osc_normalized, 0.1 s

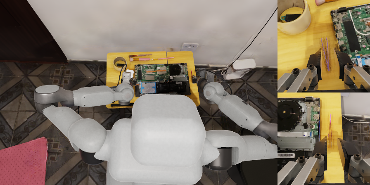R 469 -280 75, 57 6 -82, 9 -100 0, 20. L 445 129 65, 57 -2 -82, -5 -100 -1, 19. Camera -36 53 1285, 30 1 -95, 5 -100 0

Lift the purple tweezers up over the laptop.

[0.000, 0.000, 0.000, 0.000, 0.000, 0.000, 0.61, -0.015, 0.004, -0.007, 0.009, 0.000, 0.040, 0.63]
